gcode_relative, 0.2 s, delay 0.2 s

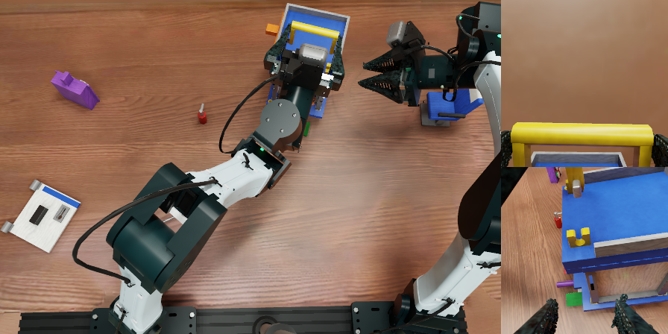R 425 -183 219, 27 84 -48, 93 -36 -11, 33. L 456 -71 296, 92 -30 25, -31 -95 0, 79. Camera 18 46 899, 33 -1 -95, -3 -100 0

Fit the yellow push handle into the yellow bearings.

T1 G91 G1 X1.1 Y-0.7 Z-4.1 A1.8 B-2.0 C0.5 S33.2
T2 G91 G1 X-0.3 Y-0.1 Z-8.0 A0.2 B0.0 C-0.3 S69.2
